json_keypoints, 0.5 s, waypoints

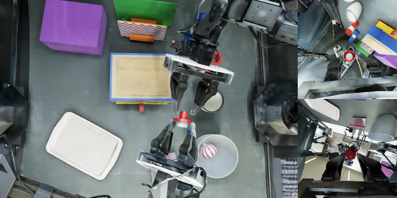R 10 -98 239, -86 28 -43, -15 -94 -31, 35. L -26 -90 239, 85 -40 -34, 9 74 -66, 44. Camera -5 -1 700, 8 -3 -100, 0 -100 3
{"right": {"points": [113.2, -131.3, 290.5, 14.1, -72.1, 247.8, 5.8, -123.9, 230.8]}, "left": {"points": [-127.9, -42.2, 279.4, -23.1, -66.6, 217.4, -28.6, -114.2, 259.9]}}

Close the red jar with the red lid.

{"right": {"points": [110.9, -130.2, 286.6, 8.7, -87.6, 239.2, 5.7, -106.4, 233.0]}, "left": {"points": [-128.0, -41.8, 278.7, -24.3, -74.9, 224.2, -27.9, -105.6, 251.6]}}
